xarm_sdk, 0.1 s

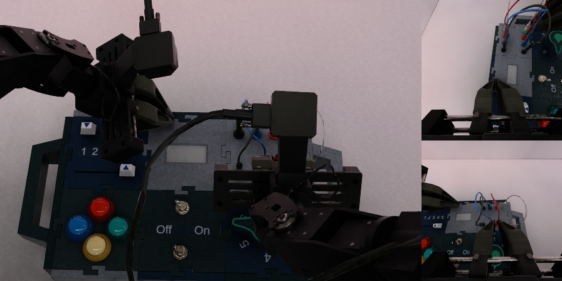R 251 -61 130, 68 5 -73, 8 -100 0, 6. L 313 82 94, 14 -58 -80, -98 -22 -2, 0. Camera -31 -11 757, 44 4 -90, 10 -100 0
right.set_servo_cartesian([251.1, -61.2, 129.7, -179.9, -43.0, 4.5])
right.set_gripper_position(78)
left.set_servo_cartesian([312.7, 81.9, 94.2, -178.7, -36.4, -78.3])
left.set_gripper_position(0)

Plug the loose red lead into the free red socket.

right.set_servo_cartesian([251.4, -61.6, 130.6, -179.8, -43.5, 4.7])
right.set_gripper_position(0)
left.set_servo_cartesian([305.3, 86.6, 83.7, -180.3, -35.1, -77.2])
